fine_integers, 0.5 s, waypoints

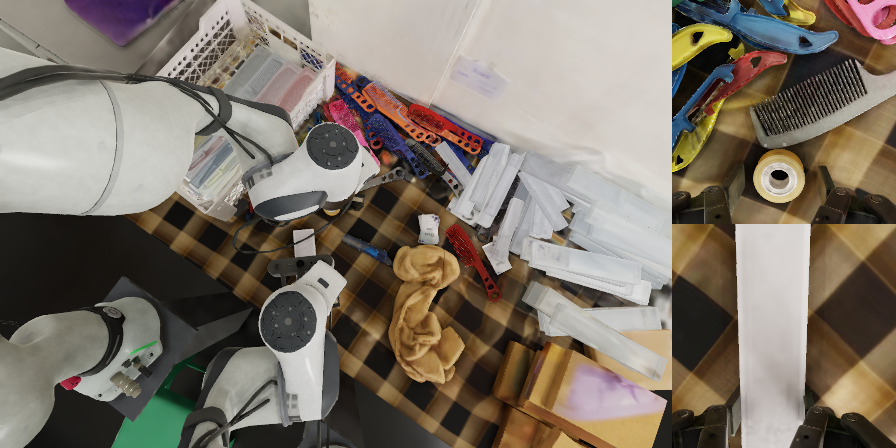R 278 -26 14, 0 0 -100, 64 -77 0, 49. L 495 53 15, 0 0 -100, 42 -91 0, 65. Camera 356 -49 755, 14 9 -99, 55 -83 0
27768,-2609,1391,-29536,-10673,-15,4898,49503,5328,1471,30672,6699,17,6534

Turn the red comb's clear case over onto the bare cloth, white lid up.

27922,-2378,1418,-29494,-10726,-33,7755,49488,5303,1474,30671,6696,19,2503
